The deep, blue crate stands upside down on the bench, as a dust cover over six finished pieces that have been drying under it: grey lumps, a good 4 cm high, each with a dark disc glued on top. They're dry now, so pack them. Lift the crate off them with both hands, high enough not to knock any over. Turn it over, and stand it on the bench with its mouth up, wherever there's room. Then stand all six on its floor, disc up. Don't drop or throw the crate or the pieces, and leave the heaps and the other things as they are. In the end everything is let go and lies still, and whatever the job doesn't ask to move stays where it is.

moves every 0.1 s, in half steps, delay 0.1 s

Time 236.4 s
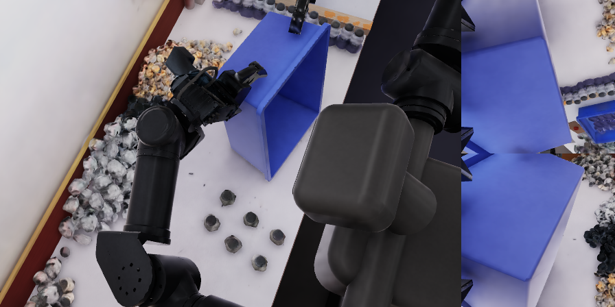C569 R539712398479572434519569569098e605637401 L515712364552570548553429547097e476679259

R506498495497500499514e502496499 L503500496
L499500498500500500496
R500502500500500500496 L497502499498500501492
R500502500500500500493 L497502499498500501493
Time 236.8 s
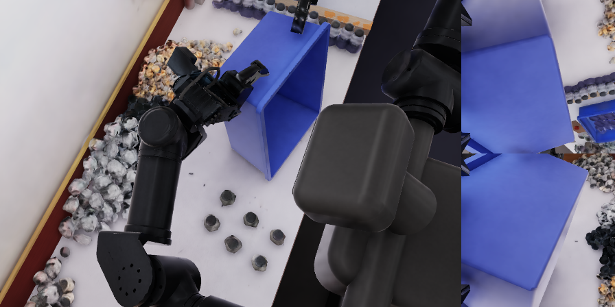C569 R539711397480571433519570568104e605636401 L516711364553570548553429546098e476679259

R500502500500500500493 L496502500
hold
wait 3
R501498502500500500507 L498498496500500500508
R505496504500500500507 L496496493500500500508
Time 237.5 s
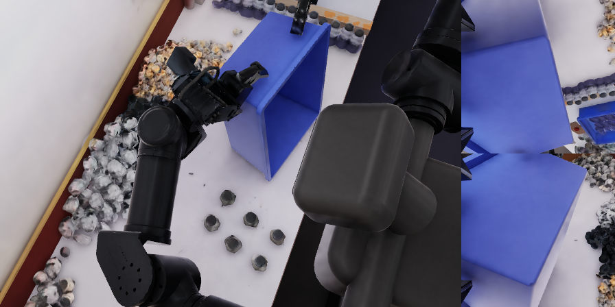C569 R540712397480571433519570568100e606635400 L516711364553570548553429546099e475679258

R531480513503500501505 L476478467500498500506
R560462521505502502500 L456458446
R579474513523514515500 L425470424504482495500
R584492497537524528500 L407490411508470494500
